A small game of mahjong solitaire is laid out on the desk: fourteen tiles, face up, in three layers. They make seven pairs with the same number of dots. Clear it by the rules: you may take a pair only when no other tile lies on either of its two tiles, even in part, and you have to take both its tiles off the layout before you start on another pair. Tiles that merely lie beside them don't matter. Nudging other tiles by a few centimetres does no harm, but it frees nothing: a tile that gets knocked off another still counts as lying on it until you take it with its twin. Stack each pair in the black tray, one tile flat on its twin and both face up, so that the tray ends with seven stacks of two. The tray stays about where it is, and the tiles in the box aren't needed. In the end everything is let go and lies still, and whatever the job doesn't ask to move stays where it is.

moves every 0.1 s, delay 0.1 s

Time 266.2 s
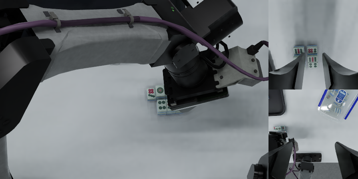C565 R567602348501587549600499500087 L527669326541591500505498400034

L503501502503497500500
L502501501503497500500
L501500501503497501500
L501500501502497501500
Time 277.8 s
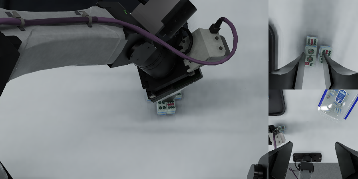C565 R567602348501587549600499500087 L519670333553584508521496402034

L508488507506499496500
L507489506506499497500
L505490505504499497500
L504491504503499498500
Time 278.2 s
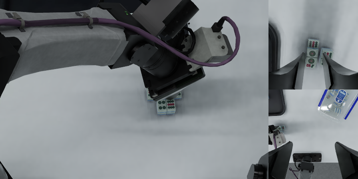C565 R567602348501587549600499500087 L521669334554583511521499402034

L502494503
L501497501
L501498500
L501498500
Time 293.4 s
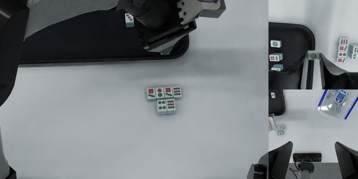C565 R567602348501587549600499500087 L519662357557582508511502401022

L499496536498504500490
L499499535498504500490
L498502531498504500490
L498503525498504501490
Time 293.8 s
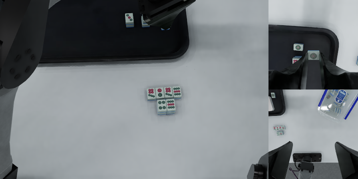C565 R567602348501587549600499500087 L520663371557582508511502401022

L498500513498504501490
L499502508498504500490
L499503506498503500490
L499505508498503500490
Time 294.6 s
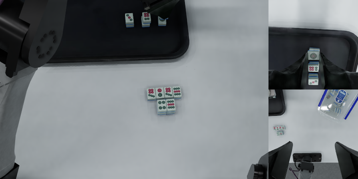C565 R567602348501587549600499500087 L520668378556582506509501400022

L499503500
L499506499
L498507499
L498505499
L499504499
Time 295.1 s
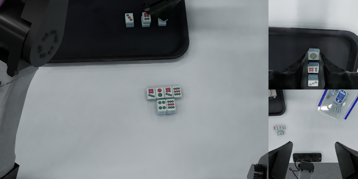C565 R567602348501587549600499500087 L520669378556583505509500400022

L499503499
L499503499
L499503499
L499503499
L499503499
L499502500
hold
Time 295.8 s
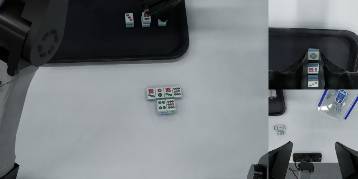C565 R567602348501587549600499500087 L519670378557582504508500400022

hold
hold
hold
L500499500500499500514
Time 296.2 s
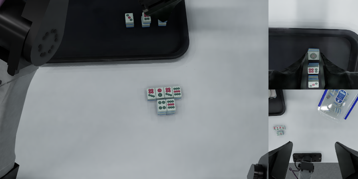C565 R567602348501587549600499500087 L519670378557582504507500400022

L500499500500499500514
L500500500500499500511
hold
hold
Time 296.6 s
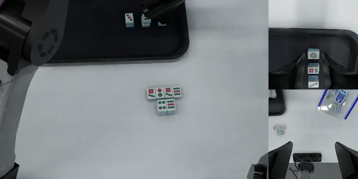C565 R567602348501587549600499500087 L519670378557582504507500400034

hold
L500494500
L499490500
L499480499
L499470499
L500458485
L502449471
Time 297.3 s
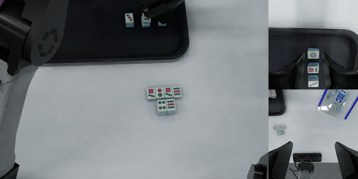C565 R567602348501587549600499500087 L520668378557582504507500400034

L501453456
L502460448
L503471448
L502483453
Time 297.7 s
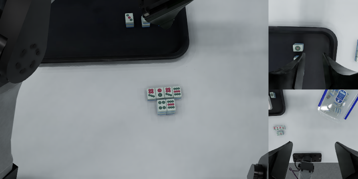C565 R567602348501587549600499500087 L520660363557582501506497400034

L503488458504498500500
L504488462505497499500
L507486464506497498500
L509486465507497497500
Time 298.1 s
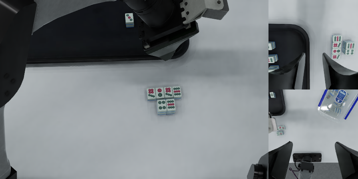C565 R567602348501587549600499500087 L519662347555584498506495400034

L508489466507497497500
L507492467506497497500
L507493472506496497500
L507493478506496496500
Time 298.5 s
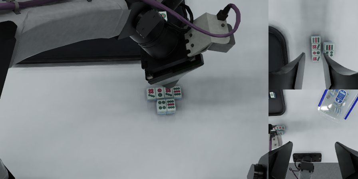C565 R567602348501587549600499500087 L520664333554584499505495400034

L507490490506496496500
L507490494506496496500
L507491496507497496500
L506493492506498497500
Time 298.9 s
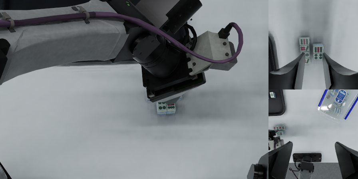C565 R567602348501587549600499500087 L521666328554584500507496400034

L506491493506498497500
L507488498506498496500
L506489502506498496500
L505491504506498496500
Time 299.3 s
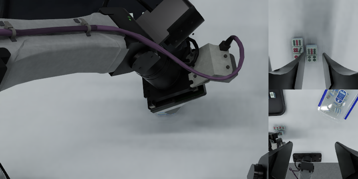C565 R567602348501587549600499500087 L521668325554584500506496400034

L505493504505498496500
L505495504505498497500
L506494504505498497500
L505493504505499497500
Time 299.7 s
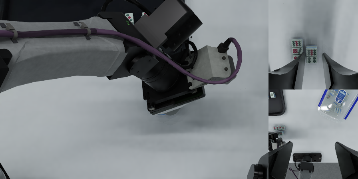C565 R567602348501587549600499500087 L521669326555583501507497400034

L504492503505499498500
L504492503504499498500
L504491503504499498500
L504491503504499498500
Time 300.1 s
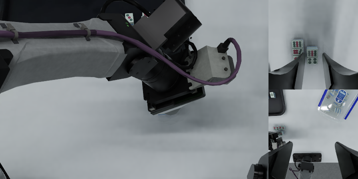C565 R567602348501587549600499500087 L521670326556583502507498400034

L504492502504499498500
L503492502503499498500
L502493502
L501496502
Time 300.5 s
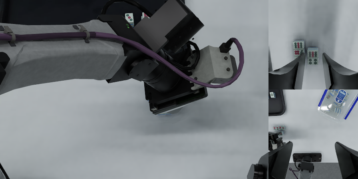C565 R567602348501587549600499500087 L522668326557582505508500400034

hold
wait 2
L500503500
L499506500
L499508499
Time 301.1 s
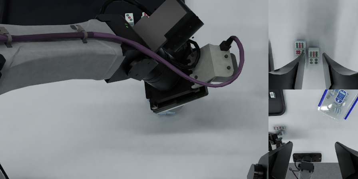C565 R567602348501587549600499500087 L523668326557582506508501400034

L499510499
L500511500
L500512500
L500511500
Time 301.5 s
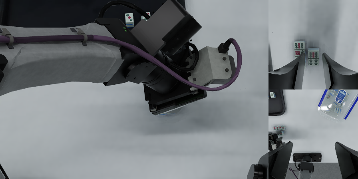C565 R567602348501587549600499500087 L522669326558581506508502400034

L500510500
L500509500
L499510499
L498510499498500503500
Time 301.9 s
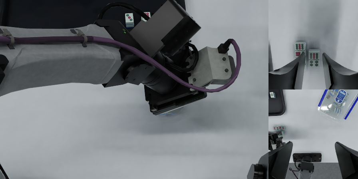C565 R567602348501587549600499500087 L523669327559581507508502400034

L498510499498500503500
L498510499498500503500
L499507499
L499503500
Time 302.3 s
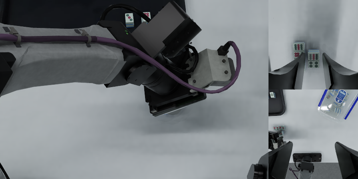C565 R567602348501587549600499500087 L522672326557582505508501400034

hold
hold
hold
L500499500500500500478
L500499500500500500478
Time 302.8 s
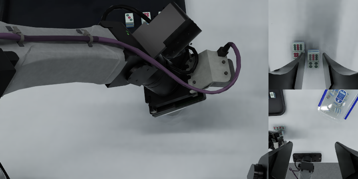C565 R567602348501587549600499500087 L522672326557582505508501400027

L500499500500500500486
L500499500500500500491
L500499500500500500491
L500499500500500500491
L503495500
L505491500
L504481505
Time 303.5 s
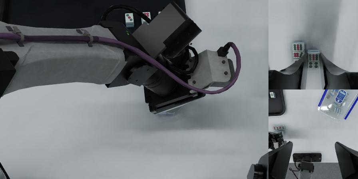C565 R567602348501587549600499500087 L522671326557582505508501400022

L501473508
L490474518
L478478525
L470481531
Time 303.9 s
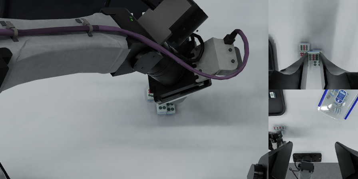C565 R567602348501587549600499500087 L520666334556583508512501401022

L478483520500504499490
L481485518500506498490
L480487519500507498490
L476486526499506498490
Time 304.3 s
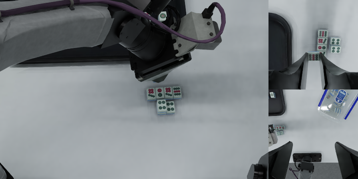C565 R567602348501587549600499500087 L514664340555583507512501401022

L481489523500505498490
L481495520499506498490
L479502519497507499490
L476503524497506499490
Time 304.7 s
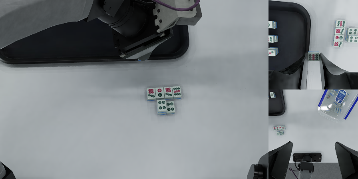C565 R567602348501587549600499500087 L506661350556583509512502401022

L481500521498505499490
L482502519498506498490
L483504518498506498490
L482507519497506498490
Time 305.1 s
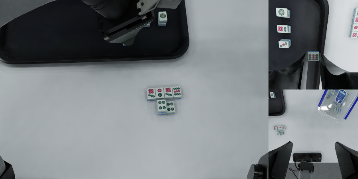C565 R567602348501587549600499500087 L500662360556583509512503401022

L485506514498505498490
L492509506498505498490
L497511501498505497490
L499513500498505497490
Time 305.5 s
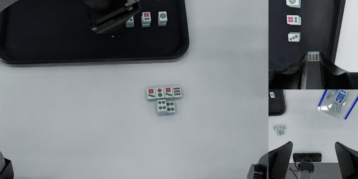C565 R567602348501587549600499500087 L495666365555583508511502401022

L498514501498504497490
L499510501498503497490
L500509500499503497490
L502509499499503496490
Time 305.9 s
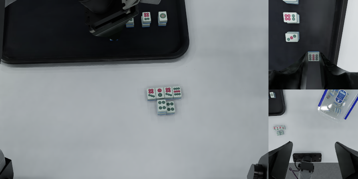C565 R567602348501587549600499500087 L494669365554584506510501400022

L502510499500503496490
L502512498499502497490
L501515496498502497490
L500512496498502497490
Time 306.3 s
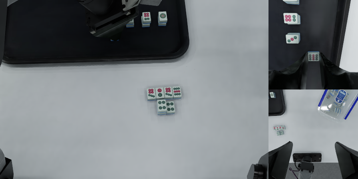C565 R567602348501587549600499500087 L494671366555583507509502400022

L500509496498502497490
L500506496499502497490
L501505496499502497490
L501505496498502497490
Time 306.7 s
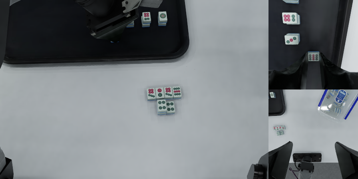C565 R567602348501587549600499500087 L494672366555583507510502400022

L501504496498502497490
L500504496498502498490
L500503496
L500502497
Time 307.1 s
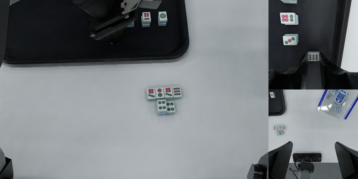C565 R567602348501587549600499500087 L494673365557582505508500400022

hold
hold
hold
hold
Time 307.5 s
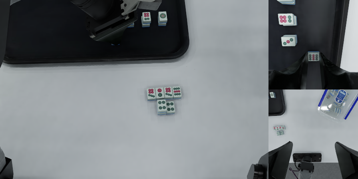C565 R567602348501587549600499500087 L494673365557582504507500400022

L499501500500500500514
L499501500500500500514
L499501500500500500511
L500500500
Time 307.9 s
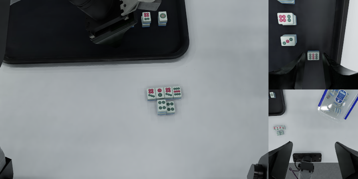C565 R567602348501587549600499500087 L494673365557582504507500400034

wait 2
L501495500
L501490500
L500479500
L500469501
L511462492
L521459484
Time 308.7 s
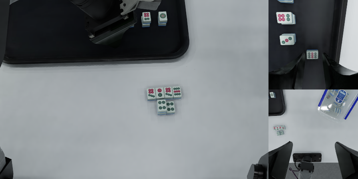C565 R567602348501587549600499500087 L494671365557582503507499400034

L523461478
L530467471
L529477468501497501500
L528485466500496502500
